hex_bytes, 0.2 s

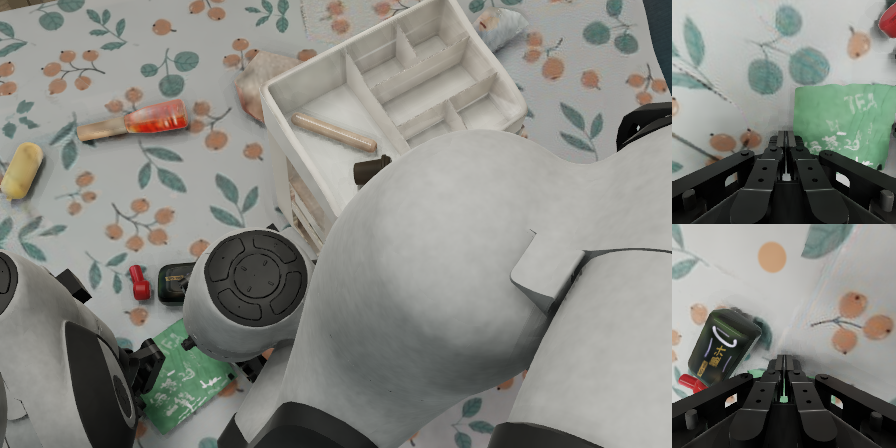R -123 854 254, -21 96 17, 60 26 -76, 2. L -211 854 178, 11 99 -3, 77 -7 63, 1. Camera 876, 0 91 41, 100 0 0

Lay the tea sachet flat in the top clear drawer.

8027FE7FB800800800FFB80482E803800800800FFF
